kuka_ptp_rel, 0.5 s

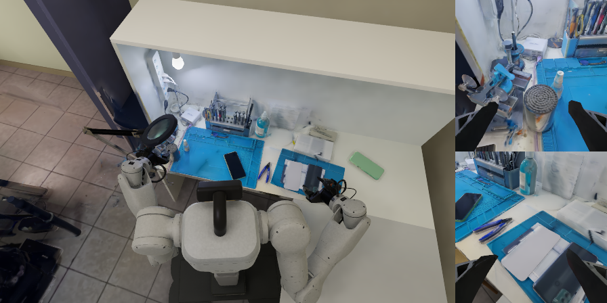R joints -123 -79 153 -122 0 27 80, 264 -402 156, 77 30 -55, 38 -93 2, 82. L joints 93 -82 -117 -119 27 51 -64, 465 294 163, 79 -23 -57, -29 -96 -2, 82. Camera -200 -25 1215, 52 0 -85, -4 -100 -2

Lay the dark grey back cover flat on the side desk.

R: PTP_REL {A1 -3.54, A2 11.33, A3 -3.82, A4 6.90, A5 3.74, A6 -10.34, A7 -0.67}
